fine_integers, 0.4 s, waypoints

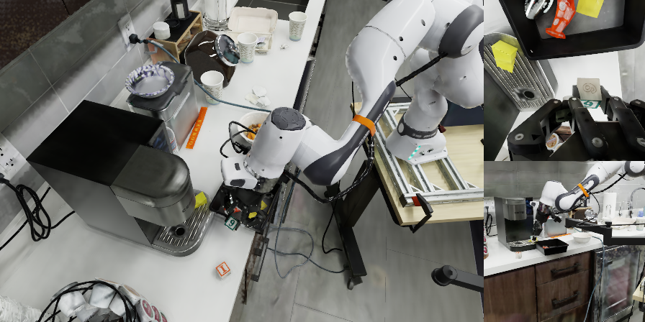R 681 366 106, 34 16 -93, -74 65 -16, 30. Camera 684 716 833, -4 -60 -80, -100 7 0
68134,36593,10617,-11704,24959,-32,2987

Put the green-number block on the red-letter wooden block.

70752,45433,8617,-7042,23861,2208,4
